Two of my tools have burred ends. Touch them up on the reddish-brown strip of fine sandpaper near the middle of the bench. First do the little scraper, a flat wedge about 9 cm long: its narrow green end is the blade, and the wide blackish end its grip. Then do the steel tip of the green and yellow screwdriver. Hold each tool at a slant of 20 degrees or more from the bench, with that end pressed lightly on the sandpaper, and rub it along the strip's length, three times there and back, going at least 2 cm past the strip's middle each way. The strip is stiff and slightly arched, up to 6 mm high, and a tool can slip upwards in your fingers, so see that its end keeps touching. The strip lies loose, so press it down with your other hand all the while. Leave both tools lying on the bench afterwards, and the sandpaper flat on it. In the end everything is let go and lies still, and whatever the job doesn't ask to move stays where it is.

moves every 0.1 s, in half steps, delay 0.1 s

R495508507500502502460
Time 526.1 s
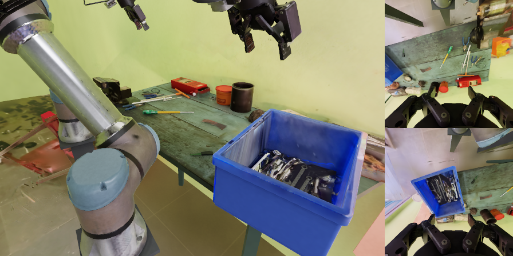C529 R534525374541587527446499584088 L439524526542588523449502586087

R491516515499502506460
R486526522497504508460
R484532526496504510490
R486528522497504508462
R484530522497504508478
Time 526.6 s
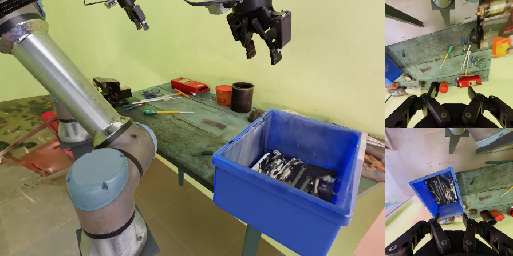C529 R532528377538589526447499585049 L439524526542588523449502586087

R484530524497504508493
R484532526496504510494
R481534527496506510500
R481536527496506510500
R481536529496506510500
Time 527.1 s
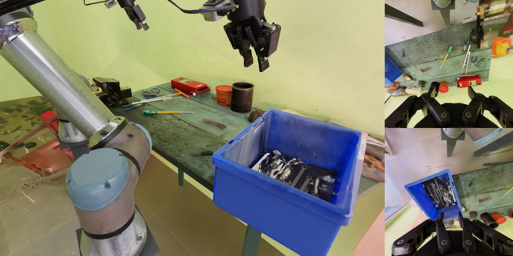C529 R530532381535591523449498586042 L439524526542588523449502586087

R481536529496506510500
R483534528496504510500
R483534528496504510500
R483534528496504510500
R481536527496506510500
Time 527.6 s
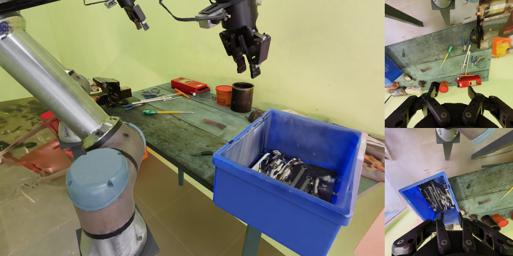C529 R527537385531593521451497587042 L439524526542588523449502586087

R481536527496506510500
R481536529496506510500
R481536529496506510500
R481536529496506510500
R481534527496506510500
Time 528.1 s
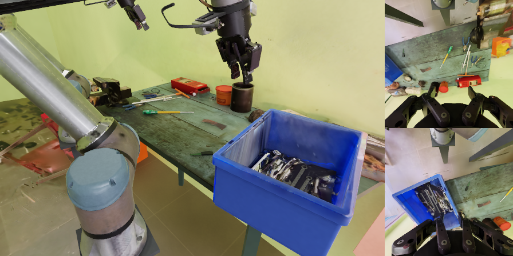C529 R524542389527595518454496589042 L439524526542588523449502586087

R481534527496504510500
R481534527496504510500
R481536527496504510500
R481536529496506510500
R481538529496506512500
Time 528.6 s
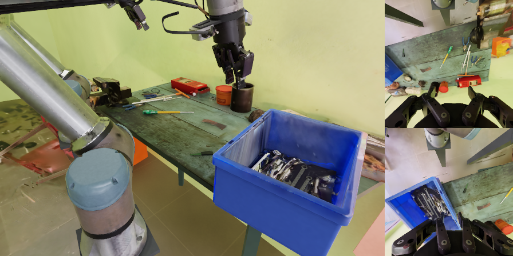C529 R521547393523596516456495590042 L439524526542588523449502586087

R481538529496506512500
R481536529496506512500
R481534527496504510500
R481534527496504510500
R481534527496504510500
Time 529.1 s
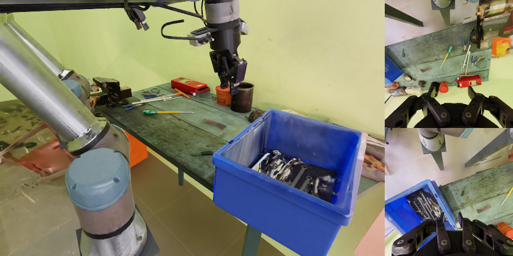C529 R519553398518597514459495591042 L439524526542588523449502586087

R481536527496506510500
R481536527496506510500
R481536529496506510500
R481536529496506510500
R481536529496506510500
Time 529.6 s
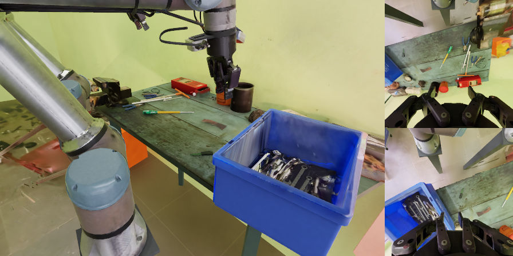C529 R516558402513598512462494592042 L439524526542588523449502586087

R483534528496504510500
R484536526496504510500
R484536526496504510500
R484538526496506510500
R483538528496506510500
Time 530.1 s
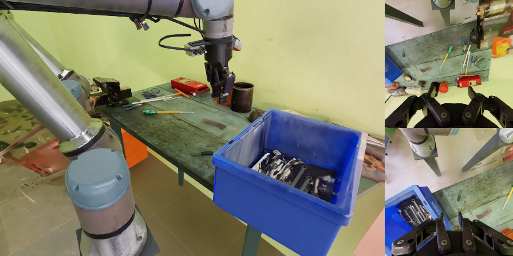C529 R513563406508599510465494593042 L439524526542588523449502586087

R483540528496506510500
R483540528496506510500
R483540528496506510500
R486536526496504510500
R486538524496504510500
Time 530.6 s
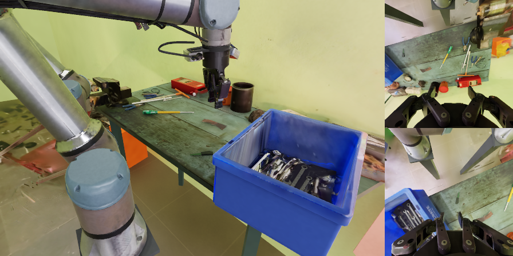C529 R511569410504600508468494594042 L439524526542588523449502586087

R488538524496504510500
R488540524496506510500
R487542526496506510500
R487542526496506510500
R487544526496506510500
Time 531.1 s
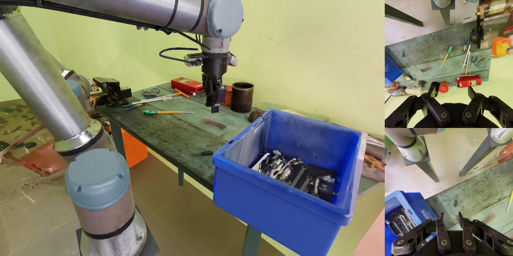C529 R509574414499600506471494595042 L439524526542588523449502586087

R487544526496506512500
R488540522496504510500
R490540523496504510500
R490540521496504510500
R492544521496504510500
